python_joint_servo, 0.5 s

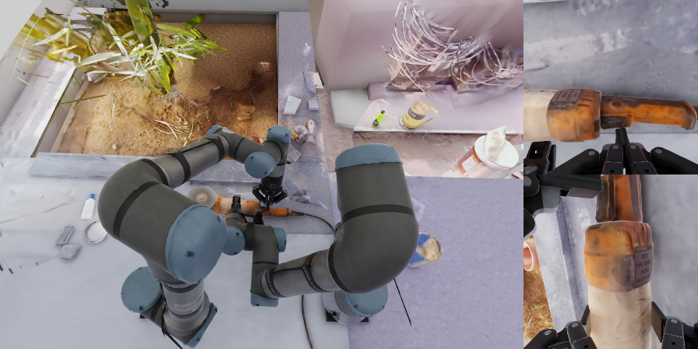R joints -1 -103 -139 -23 50 181, 312 81 42, 64 4 -77, -77 9 -63, 65. L joints -117 -107 -108 -79 84 336, 306 -39 74, -41 8 -91, -6 -100 -7, 2. Camera -91 -8 1026, 49 -1 -87, 2 -100 2
right.servo_j([-0.017, -1.806, -2.430, -0.400, 0.881, 3.167])
right.gripper.move(0.065)
left.servo_j([-2.050, -1.865, -1.882, -1.378, 1.458, 5.866])
left.gripper.move(0.002)

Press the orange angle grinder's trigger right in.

right.gripper.move(0.024)
left.servo_j([-2.046, -1.872, -1.891, -1.365, 1.457, 5.869])
